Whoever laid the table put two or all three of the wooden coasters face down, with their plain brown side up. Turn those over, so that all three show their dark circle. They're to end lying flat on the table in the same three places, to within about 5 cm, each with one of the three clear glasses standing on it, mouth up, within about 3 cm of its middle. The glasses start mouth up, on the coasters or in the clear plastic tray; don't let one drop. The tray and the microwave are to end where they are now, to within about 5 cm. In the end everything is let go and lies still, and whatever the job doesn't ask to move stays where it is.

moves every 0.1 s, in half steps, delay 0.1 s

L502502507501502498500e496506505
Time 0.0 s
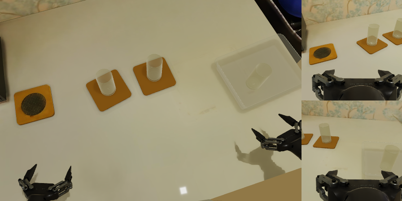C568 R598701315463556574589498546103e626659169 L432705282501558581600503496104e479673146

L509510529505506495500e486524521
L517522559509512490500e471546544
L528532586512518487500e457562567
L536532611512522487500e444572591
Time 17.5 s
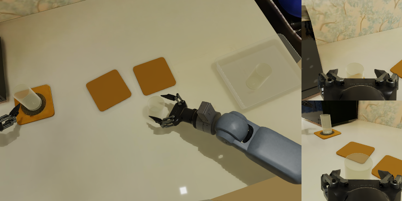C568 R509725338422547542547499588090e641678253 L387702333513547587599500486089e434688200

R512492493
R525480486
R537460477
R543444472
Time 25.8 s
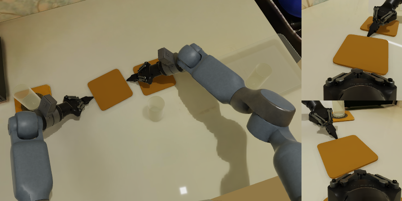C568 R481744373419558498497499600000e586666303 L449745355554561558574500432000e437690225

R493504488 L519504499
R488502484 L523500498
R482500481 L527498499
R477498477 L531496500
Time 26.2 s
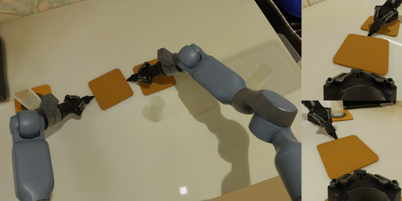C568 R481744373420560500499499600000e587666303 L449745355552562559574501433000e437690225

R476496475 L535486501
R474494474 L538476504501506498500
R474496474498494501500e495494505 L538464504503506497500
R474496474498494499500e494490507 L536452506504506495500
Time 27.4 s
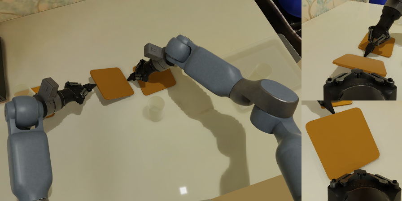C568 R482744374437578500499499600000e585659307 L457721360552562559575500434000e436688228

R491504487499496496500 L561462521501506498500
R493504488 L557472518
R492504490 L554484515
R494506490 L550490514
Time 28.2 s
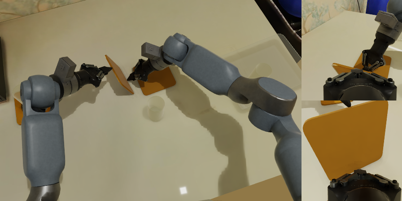C568 R482745374438579499497499600000e584658308 L473709369554560559573501432000e440688238

R502508494 L533512509
R502508494e495492505 L528514510
R502508494e495492505 L523518508
R502508494 L521518506
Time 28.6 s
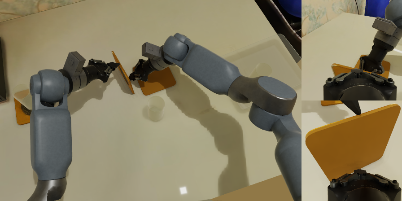C568 R481744374438578499497499600000e584657309 L479709373555560558573501431000e443688242

R502508494 L515520504e524508511
R502508494 L514520504e525508509
R506482500 L510520501
R509454505 L506520500
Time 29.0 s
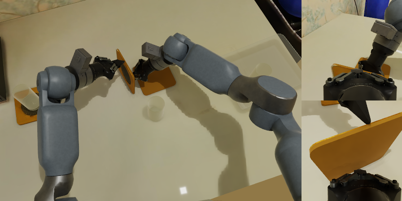C568 R482744373439579498497500600000e586656309 L483709375555560558573501431000e447689244

R510428515 L504518499
R507414519 L504518499
R506414514 L502518499
R501440511 L501518496
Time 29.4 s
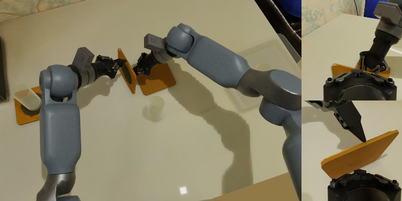C568 R486732375440580498497501600000e591652311 L485709376555560558573501431000e448689245

R499438510 L501518498
R503432505 L502518499
R503426513 L502518499
R498444508 L501516498e514504502
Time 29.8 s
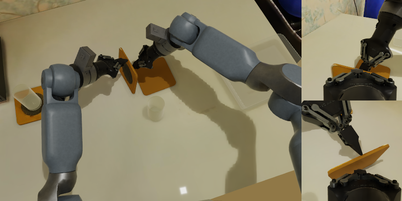C568 R487720376439579498497500600000e595647312 L486709376555560558573500431000e449689246

R497462503 L504514499e515504504
R497470503 L506510500
R496478505e502478507 L506500502
R495484505e500480508 L506490502
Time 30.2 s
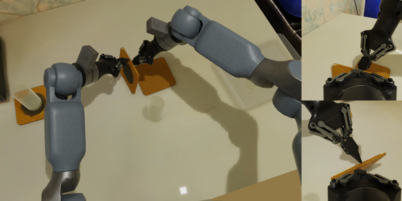C568 R487716376439579498497501600000e596645313 L487709377554561558573500432000e451690247

R496488505 L506490502
R496490505 L500484500
R496490505 L499482498
R496490505 L497480497
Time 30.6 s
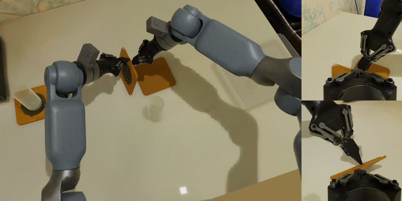C568 R487716376439579498497500600000e597643314 L487708377554562557573499432000e451689248

R497492503 L497480497
R498496501 L494480498
L498480499
L499482498
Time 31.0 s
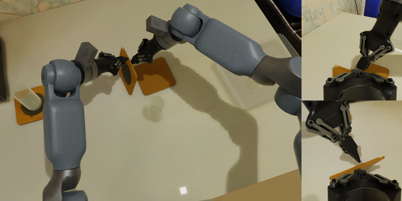C568 R486715376439579498497500600000e597643314 L486706376554562557573500432000e452689248

Re499488504 L498486499
Re499488504 L500490500
R503500503 L500494500
L500494500
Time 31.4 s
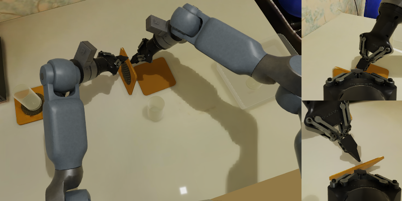C568 R486715377439579499497499600000e597642314 L486705376554562557573500432000e454690249

L498494499
L498494499
L500494500
L500496500
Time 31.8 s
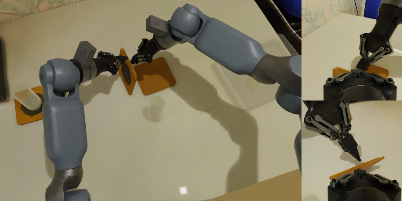C568 R486715376439579498497500600000e597641314 L486704376554562557573499432000e454690249

hold
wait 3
L475506485
L450514470
L452516472
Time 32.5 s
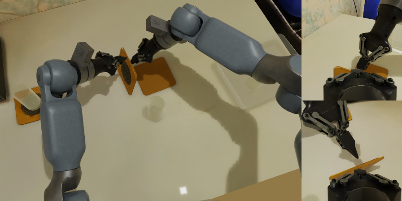C568 R486715376439579498497500600000e597641314 L481705373554562557573500431000e452690247

L476538483
L487560488e491508473
L483582487e492508469
L487560488
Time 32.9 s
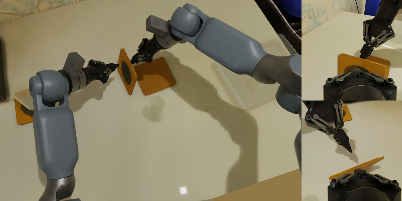C568 R486715376439579498497499600000e597641315 L476714371554561558573501431000e450691242

L498558493
Re499486504 L502566501
Re499486504 L505584497
L503562497
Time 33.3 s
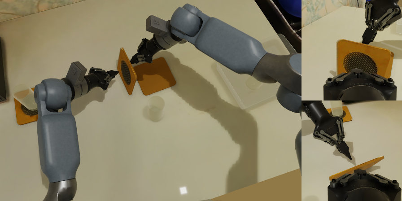C568 R486715377439579498497499600000e597640315 L476726371554561558573501431000e451693240

L507560498
R499502496 L510568503
R501502496 L513582499
R504504499 L515572500e500500500
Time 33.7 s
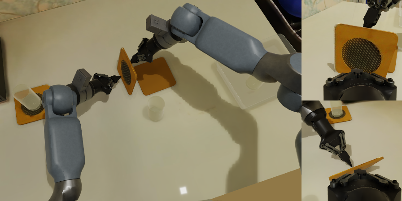C568 R487715377439579498497500600000e597640315 L478738372554561558573501431000e453694240

R503502503 L516560502e497498503
R511504507 L510536503
R520506512 L508518502
R528516518e503492503 L500506500
